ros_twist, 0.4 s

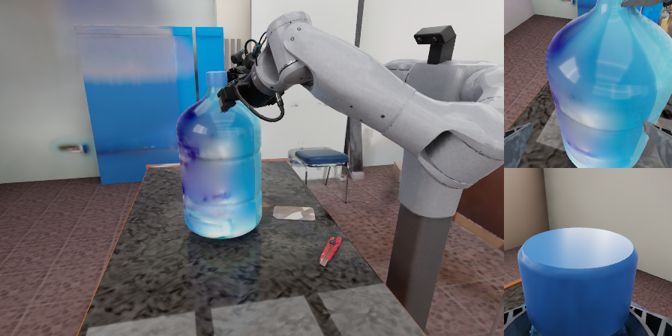R 597 -180 465, 67 70 -25, 72 -70 0, 54. L 554 44 437, 34 -78 -52, -92 -40 1, 83. Camera 619 801 571, -12 -93 -34, -99 13 0

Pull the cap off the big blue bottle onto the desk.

right_twist: {linear: {x: -0.011, y: 0.077, z: -0.014}, angular: {x: -0.01, y: 0.01, z: 0.12}}
right_gripper: {position: 0.019}
left_twist: {linear: {x: 0.010, y: -0.092, z: 0.079}, angular: {x: 0.00, y: 0.01, z: -0.06}}
left_gripper: {position: 0.083}
